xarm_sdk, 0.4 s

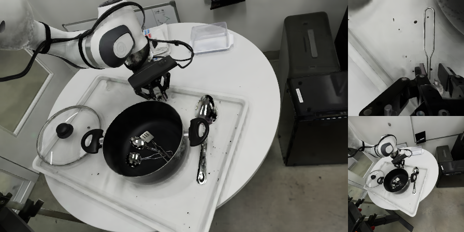R 677 -19 34, -10 -14 -98, -84 54 1, 24. Camera 358 -449 615, 38 48 -79, 48 -83 -27
arm.set_servo_cartesian([677.2, -19.5, 34.3, 179.7, -10.0, -122.8])
arm.set_gripper_position(236)

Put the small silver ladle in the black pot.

arm.set_servo_cartesian([675.2, -19.6, 35.3, 179.5, -9.9, -122.7])
arm.set_gripper_position(240)
